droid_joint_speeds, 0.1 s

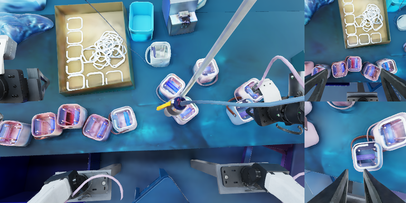R joints -4 64 50 -60 -6 -18, 223 -307 147, 28 9 -96, 25 -97 -1, 25. L joints 12 74 91 -79 6 12, 276 354 314, 48 1 -88, 0 -100 -1, 90. Camera 105 60 691, 29 -3 -96, -4 -100 2

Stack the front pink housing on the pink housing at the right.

[0.04, 0.05, -0.15, 0.17, 0.02, -0.05, 0.73, 0.00, 0.00, 0.00, 0.00, 0.00, 0.00, 0.00]
